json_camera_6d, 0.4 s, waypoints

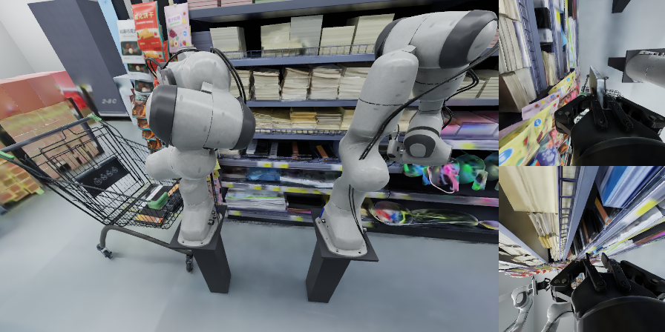R 535 -70 941, -62 -9 78, 29 90 33, 35. L -219 -181 900, 6 78 63, -18 62 -76, 14. Camera 689, -6 -81 -58
{"right": {"position": [0.535, -0.070, 0.941], "rotation": [0.727, -0.434, 0.532, 0.291, 0.897, 0.333], "gripper": 0.035}, "left": {"position": [-0.219, -0.181, 0.900], "rotation": [0.982, 0.065, -0.175, -0.177, 0.625, -0.760], "gripper": 0.014}}

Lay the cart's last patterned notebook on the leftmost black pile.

{"right": {"position": [0.535, -0.070, 0.942], "rotation": [0.727, -0.434, 0.532, 0.291, 0.897, 0.334], "gripper": 0.035}, "left": {"position": [-0.216, -0.192, 0.900], "rotation": [0.981, 0.065, -0.181, -0.180, 0.638, -0.749], "gripper": 0.000}}
